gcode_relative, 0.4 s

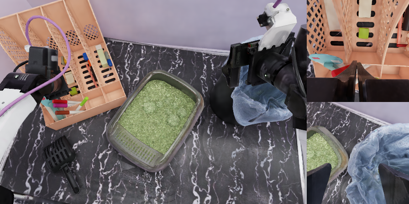R 522 -185 325, 74 32 -59, 40 -92 0, 88. L 446 366 122, 40 32 -86, 54 -84 -6, 0. Camera 229 2 775, 33 5 -94, 15 -99 0

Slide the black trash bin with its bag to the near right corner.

T1 G91 G1 X-1.7 Y-0.5 Z-0.9 A-0.2 B0.1 C-0.1 S88.0
T2 G91 G1 X-1.2 Y0.2 Z0.4 A0.1 B0.1 C0.1 S0.0
